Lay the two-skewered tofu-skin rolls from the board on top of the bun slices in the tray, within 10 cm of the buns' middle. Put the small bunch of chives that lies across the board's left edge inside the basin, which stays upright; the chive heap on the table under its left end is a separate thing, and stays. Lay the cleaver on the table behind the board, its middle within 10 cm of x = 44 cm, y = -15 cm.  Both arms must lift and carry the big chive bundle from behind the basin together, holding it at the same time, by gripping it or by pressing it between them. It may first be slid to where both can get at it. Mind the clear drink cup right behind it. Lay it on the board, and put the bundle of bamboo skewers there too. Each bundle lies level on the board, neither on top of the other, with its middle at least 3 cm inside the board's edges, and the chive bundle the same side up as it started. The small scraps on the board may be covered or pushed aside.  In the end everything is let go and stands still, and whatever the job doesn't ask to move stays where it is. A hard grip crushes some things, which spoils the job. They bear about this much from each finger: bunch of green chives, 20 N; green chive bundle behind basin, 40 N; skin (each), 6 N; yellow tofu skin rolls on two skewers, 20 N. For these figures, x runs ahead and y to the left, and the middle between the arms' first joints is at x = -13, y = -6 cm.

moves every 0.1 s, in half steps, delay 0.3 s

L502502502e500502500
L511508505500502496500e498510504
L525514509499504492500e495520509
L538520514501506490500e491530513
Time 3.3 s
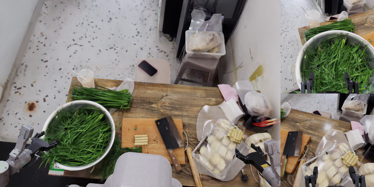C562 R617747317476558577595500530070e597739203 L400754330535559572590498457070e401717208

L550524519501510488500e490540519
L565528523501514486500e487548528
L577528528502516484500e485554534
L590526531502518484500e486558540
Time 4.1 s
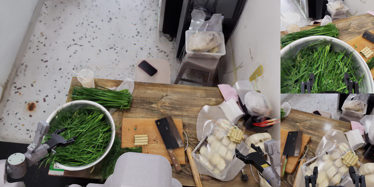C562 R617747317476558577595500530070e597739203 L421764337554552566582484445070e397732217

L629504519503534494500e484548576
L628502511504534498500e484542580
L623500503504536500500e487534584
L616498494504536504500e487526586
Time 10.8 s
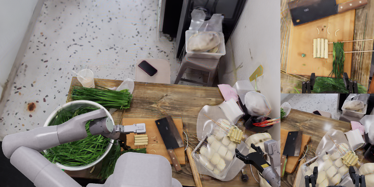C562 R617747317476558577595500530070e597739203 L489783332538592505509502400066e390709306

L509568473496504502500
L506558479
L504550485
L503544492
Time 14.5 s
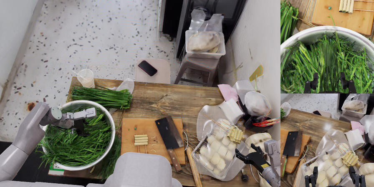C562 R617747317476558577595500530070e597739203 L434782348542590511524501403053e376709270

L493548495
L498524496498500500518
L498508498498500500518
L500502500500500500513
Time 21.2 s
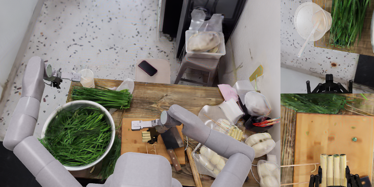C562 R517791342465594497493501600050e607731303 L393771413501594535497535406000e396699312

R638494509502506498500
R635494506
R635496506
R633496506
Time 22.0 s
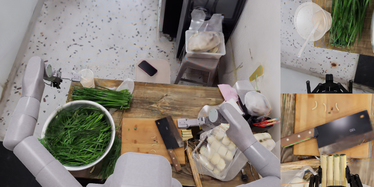C562 R570788344465594498494500600050e629715277 L393771413501594535497535406000e396699312

R617518504
R589538501
R566556497
R542568498
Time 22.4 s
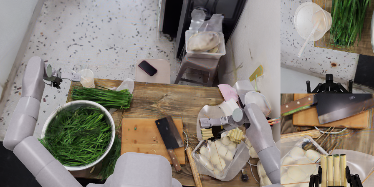C562 R598789345465594499494499600050e632712270 L393771413501594535497535406000e396699312

R530574497
R516562496
R510548495
R504524500500502500516
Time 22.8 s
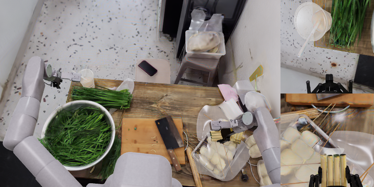C562 R609801345466594499496499600050e631714270 L393771413501594535497535406000e396699312

R500508498500502500516
R500502498500500500511
hold
hold
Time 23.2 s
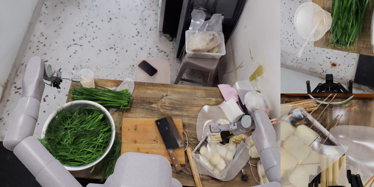C562 R610807345466594499497499600063e631716272 L393771413501594535497535406000e396699312

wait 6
R498472500
R494442501
R476410503502498500500
R460394500502496500500
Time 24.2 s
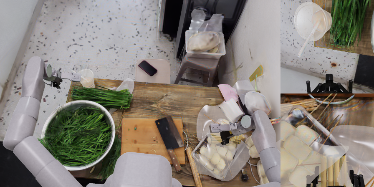C562 R610806343466594498496501600065e631715271 L393771413501594535497535406000e396699312

R447418498508466495500
R445448494511438491500
R428472488509428489500
R423474490511426487500
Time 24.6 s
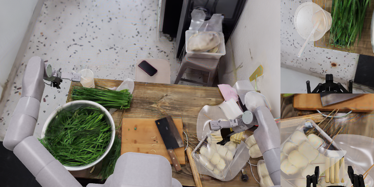C562 R603789342468595496486500599065e632710270 L393771413501594535497535406000e396699312

R412480487511424489500
R410486483511424489500
R407492478509424491487
R404498472509424491487
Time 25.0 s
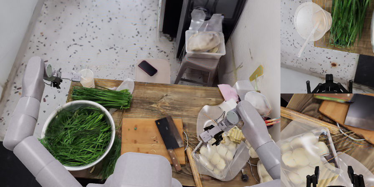C562 R590787338479597487443498582065e631706275 L393771413501594535497535406000e396699312

R408502472508424495491
R410504469506424499500
R416508469506428499500e468484558
R416512467506430499500e462482560
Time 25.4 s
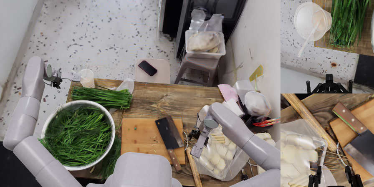C562 R573786333493599486408499540053e627704285 L393771413501594535497535406000e396699312

R431506475506440499500
R437506477504450500500
R452506483502464500500
R462504484502474502500e471476531
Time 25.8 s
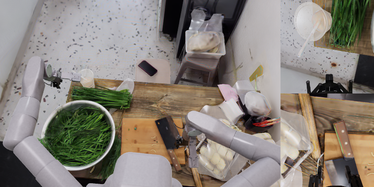C562 R556788327501599489401500490052e621702296 L393771413501594535497535406000e396699312

R481502494502486502500e484474518
R496496504
R498496504
R498498504
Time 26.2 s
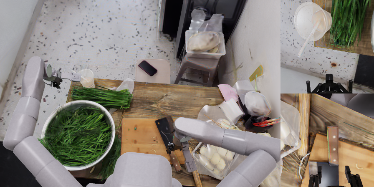C562 R548790324502600491406499467052e616701302 L393771413501594535497535406000e396699312

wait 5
R496524498502500500500
R494548499504502502500
R493562491504502502500
R493566489504502502500e491522511
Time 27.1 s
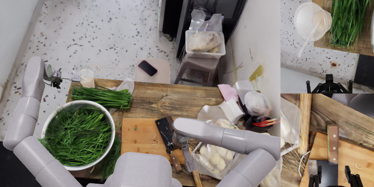C562 R547790325503600492406500465052e615700303 L393771413501594535497535406000e396699312

R493558487e487514513
R499548492
R500538496
R501534494
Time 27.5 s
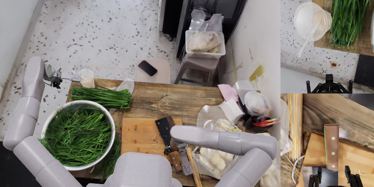C562 R545803324501600497406500466052e613705305 L393771413501594535497535406000e396699312

R500520496498500500460
R500510496498500500460
R500504498500500500461
R500502498500500500469
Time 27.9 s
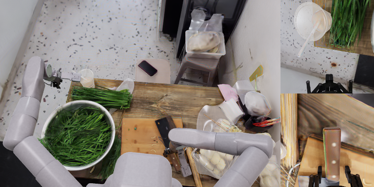C562 R545809324501600497406500466046e612707306 L393771413501594535497535406000e396699312

R500502498500500500469
R500502498500500500469
hold
hold
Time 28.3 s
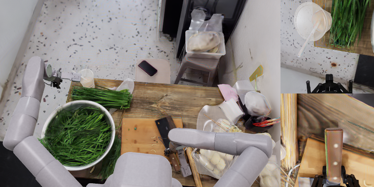C562 R545809324502600496406500466032e612707306 L393771413501594535497535406000e396699312

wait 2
R500472504
R501442510
R506424558502486502490
R512422593504472502490
R518452629506464499490
R517480639504456500490
R521498639502456500490
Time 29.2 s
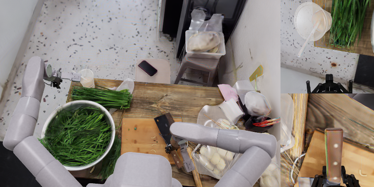C562 R547797332502600494410499456032e611703307 L393771413501594535497535406000e396699312

R516502631500458502490
R527496644500448498490e402428559
R538490673502440496490e372426564
R542498672499432492490e360450565
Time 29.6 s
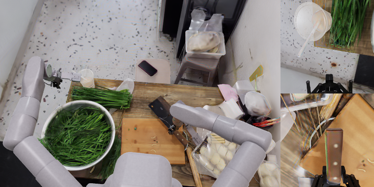C562 R549796355500600497426498433032e604700312 L393771413501594535497535406000e396699312

R550506670499424488490e358482561
R551522641497436486490e375520554
R550540607494454485490e394554541
R533562563495476487490e424574526
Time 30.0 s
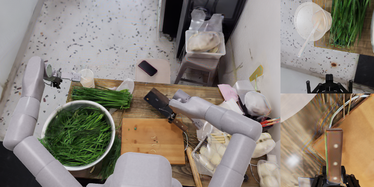C562 R549799373497600500439498421032e594696319 L393771413501594535497535406000e396699312

R507576523498496496490
R490564501
R498546504
R500524502500500500518
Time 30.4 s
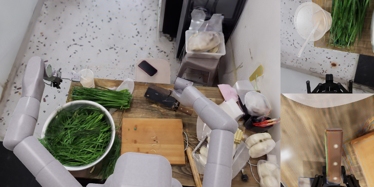C562 R556809390504600498459500409032e577704325 L393771413501594535497535406000e396699312

R500510500500500500518
R500506498500500500516
hold
hold
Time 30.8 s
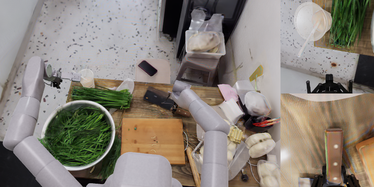C562 R556814391503600498459500409046e574710326 L393771413501594535497535406000e396699312

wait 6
R500470500506500499500
R500442498510500499500
R488418501515512504500
R476414503519524510500
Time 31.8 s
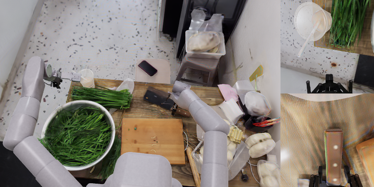C562 R555814391504600499459500409049e575709325 L393771413501594535497535406000e396699312

R468432501520544518500
R466452500521564526500
R461472492517570528500
R457478489518574532500
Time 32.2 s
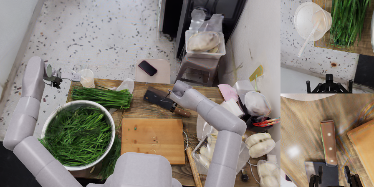C562 R551798392499599513442510419049e588703322 L393771413501594535497535406000e396699312

R449478489518582534500e545550469
R443476490520592536500e531542475
R437480491520598534500e512548485
R430488485516598535500e491558493
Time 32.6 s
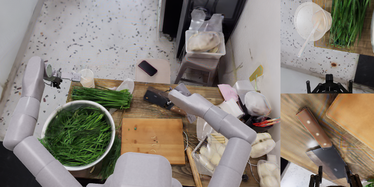C562 R542793393489595528413505450049e598711316 L393771413501594535497535406000e396699312

R433504479490576541474
R440510482471552551474
R460502506469550552484
R461502508469550552500
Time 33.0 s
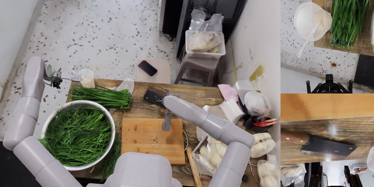C562 R532789393490589544401486505045e599719314 L393771413501594535497535406000e396699312

R456506507469550552500
R454508507467550554500
R452510505467550554500
R452512507469550552500
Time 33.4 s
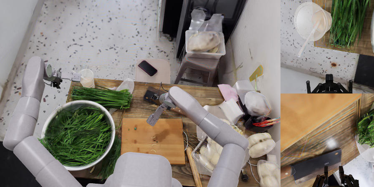C562 R521790392469590531422457546025e596726314 L393771413501594535497535406000e396699312

R450514505469546550500
R452514503471544547500
R460512502474538539500
R466514500477530533500
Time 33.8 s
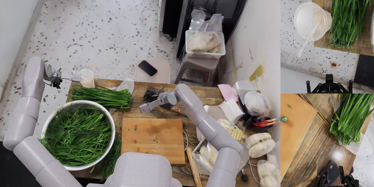C562 R510790394443578527470450581025e593736311 L393771413501594535497535406000e396699312

R472508503485524526500
R480508502488518519500e484534482
R488506499493510511500e489522489
R496506498
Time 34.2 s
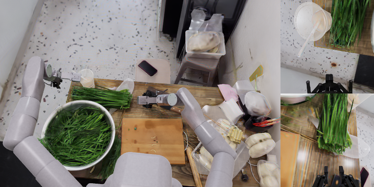C562 R503791394433567531500459591025e590743308 L393771413501594535497535406000e396699312

hold
hold
hold
R485508510 L500530502
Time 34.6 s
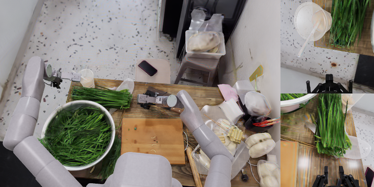C562 R501792394430564532508463593025e588747306 L393771413501594535497535406000e396699312

R472516517 L501558506
R454526521 L502596504
R445534528 L500618504
R448538524 L500620500
R456540519 L500608498
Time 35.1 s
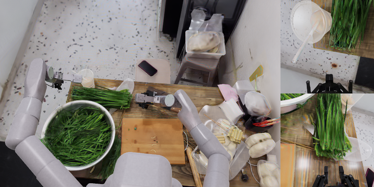C562 R497795397430564532509463592025e583747308 L394780415502593537497537407000e398703314

R471546513 L502592498
R483552506 L502582496
R488548503 L502574496
R488544501 L504572496
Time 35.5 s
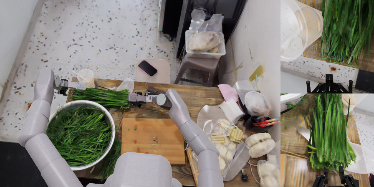C562 R489803401430564532509463592025e573747311 L394799416501593536497536407000e403712319

R484530500 L512554497
R482516502 L520534496
R474502503 L526514499
R472496503502498500500 L532506497
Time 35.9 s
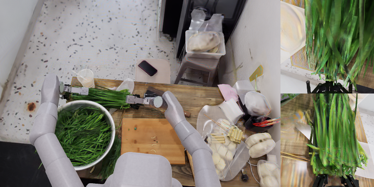C562 R486812402430564532509463593025e565747312 L395815416501594535496535406000e408720321

R470492497502496502500 L534504498500504496500
R467488491502494504500 L536504500499506494500
R465486490502494504500 L544504501499508494500
R461482488503494506500 L551506503499508492500
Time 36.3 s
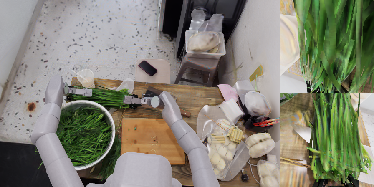C562 R483813403431564532509463592024e562746313 L398816416500593536497535407000e409721322

R461482488503494506500 L551506503499508492500e504510502
R463482488503494506500 L549506503499508492500
R463482488503494506500 L551506503499506490500
R463482488503494506500 L549506503499506490500
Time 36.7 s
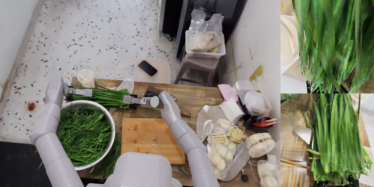C562 R482813403431564532509463592024e561746313 L398816416499594535496535406000e409721321

R463482488503494506500 L549506503499508492500
R463482488503494506500 L548506501499508492500
R463482488503494506500 L548506501499508492500
R463482488503494506500 L550506501499508492500
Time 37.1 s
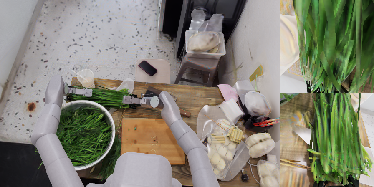C562 R482813403431564533509463592024e561746313 L398816416500594535497535406000e408721321

R464460488503494506500 L552484500499508492500
R468440485503492506500 L556464498501508492500
R474412487505490508500 L562436495501506492500
R482396486505492508500 L565420491501506492500
R491386489505490510500 L571410490501506492500
R497384490505488510500 L575408486501506492500
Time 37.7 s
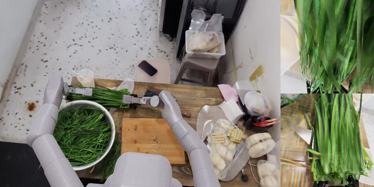C562 R483807401431565531507463593024e566746313 L399810414499594535498535406000e404716319

R507384493505488508500 L583406483501504492500
R512382495505488506500 L584406481501502492500
R523390493505488506500 L594410476501502494500
R533396490505486506500 L602414471501502494500
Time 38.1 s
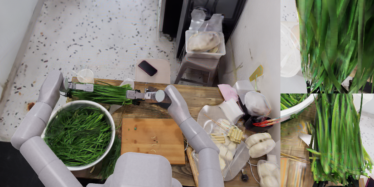C562 R489790400429565528504464593024e576743313 L404793411497594535502535406000e397707313

R553426468505492506500 L623440465499510494500
R567448449507498507500 L635464462501514494500
R575478432503500506500 L642486453499516494500e502504504
R577492429 L642492451499516492500e507508509
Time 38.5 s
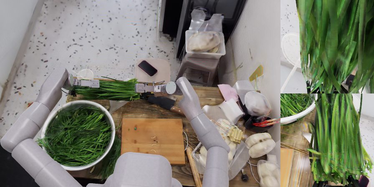C562 R501774399428565527501462593024e588739311 L416778405496593536506536407000e394701310

R577494429500500504500 L641498447497516492500
R577494429 L639500445497516494500
R577494429500500504500e564506417 L639500445500516496500
R577496431500500504500e559500413 L639500443498516496500
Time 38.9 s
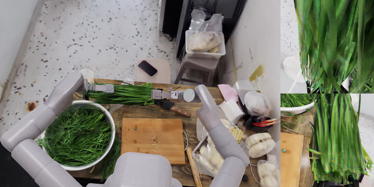C562 R519773389429564529504462592024e603740301 L434777398497593536503536407000e394701310

R577498431503500506500 L637500443497518494500
R577498429503500506500 L637498441497518494500
R577500429500502504500 L636500439498516496500
R579502431 L636502439498516496500
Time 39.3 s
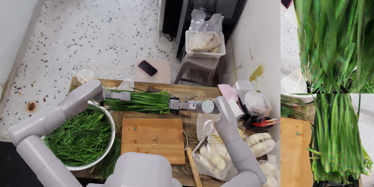C562 R539773377430564532507462592024e617739284 L455778389498593536500536407000e399701315

R568518436500500504500 L627518444497516494500
R558532444500502504500 L617532447497516494500
R535552454e507492455 L593554452495514494500
R519562468e495516474 L578564458497512494500
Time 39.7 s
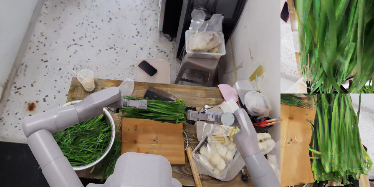C562 R561776364431563535511461591024e627731266 L478780380500593537496537407000e409704323

R498572478501496508500 L561574465495508494500
R487572487501496508500 L552578474495508494500
R479566490501496508500 L546574477497508492500
R477560492501496508500 L546568477497510492500
